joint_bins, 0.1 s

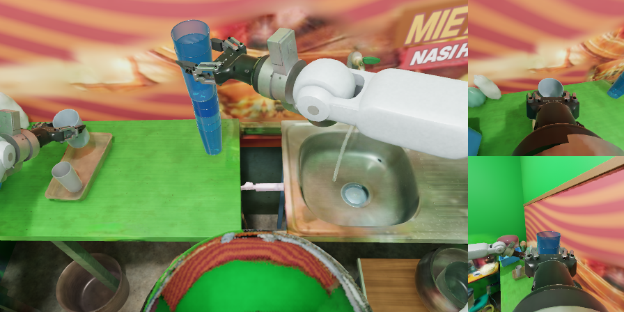R joints -130 -56 101 103 111 -2 7, 578 134 469, 56 82 -15, 83 -56 0, 71. L joints 28 -11 15 -75 -73 29 16, 653 537 162, 80 -15 -58, -18 -98 0, 72. Camera -7 -1 936, 57 7 -82, 3 -100 -6

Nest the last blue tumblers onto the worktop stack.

127 126 128 123 128 128 126 139 129 127 129 129 128 127 128 137
